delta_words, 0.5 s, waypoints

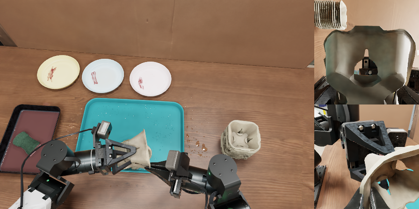R -7 586 132, -95 14 27, 27 0 96, 8. L -53 594 168, 99 1 15, 1 -100 0, 62. Camera 847, 2 88 47, 100 -2 0

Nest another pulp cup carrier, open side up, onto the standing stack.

R right 35 down 7 away 6 tipaway 3 cw 7 tipright 6 close 8 L left 42 down 25 away 9 tipnear 3 ccw 8 tipleft 9 open 25
